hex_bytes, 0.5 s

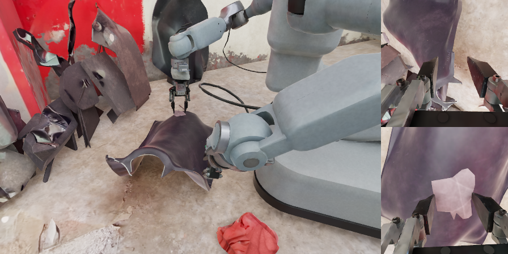R -51 643 978, -3 98 -21, -98 -7 -17, 49. L 41 523 510, -20 80 57, -9 56 -82, 38. Camera 849, 0 60 80, 100 0 0

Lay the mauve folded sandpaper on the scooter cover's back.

85385690A7F880B812EFD8008008008008008009E2
